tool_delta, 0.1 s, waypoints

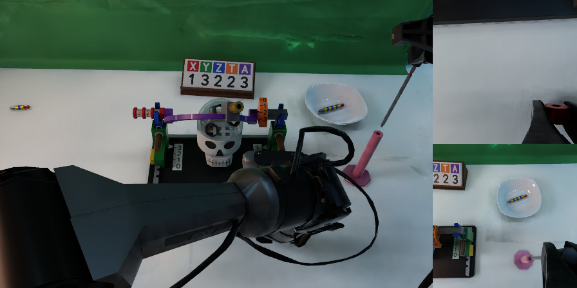R 275 263 400, -1 76 65, 100 0 0, 12. L 103 503 276, 0 94 33, 100 1 -2, 18. Camera 537, 2 75 67, 100 -3 0

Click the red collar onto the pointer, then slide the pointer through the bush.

R500500500500500500488 L504502494499502500489
